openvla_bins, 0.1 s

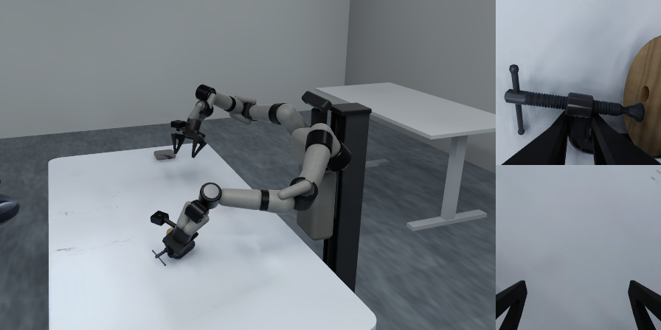R -245 -47 1966, -27 95 -12, -84 -18 51, 85. L -234 274 1583, -38 66 65, 50 -44 74, 20. Base. Camera 823, 0 -94 -34

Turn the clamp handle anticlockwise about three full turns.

129 133 123 130 130 121 205 128 127 130 124 130 133 0 128 128 128
